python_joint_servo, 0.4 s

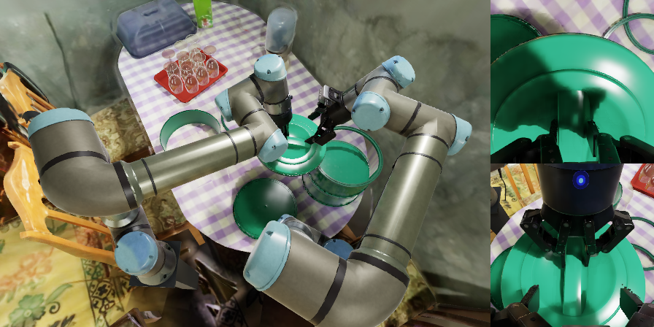R joints 61 -112 108 -74 -63 66, 369 -214 336, 7 49 -87, 99 -14 0, 88. L joints 32 -84 96 -113 -100 -320, 376 -148 274, -3 -25 -97, 99 -15 1, 35. Camera -140 -28 1071, 46 1 -89, 3 -100 0
right.servo_j([1.060, -1.953, 1.877, -1.291, -1.100, 1.158])
right.gripper.move(0.088)
left.servo_j([0.554, -1.472, 1.668, -1.975, -1.746, -5.591])
left.gripper.move(0.035)

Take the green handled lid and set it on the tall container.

right.servo_j([1.120, -1.958, 1.990, -1.428, -1.088, 1.223])
right.gripper.move(0.053)
left.gripper.move(0.000)
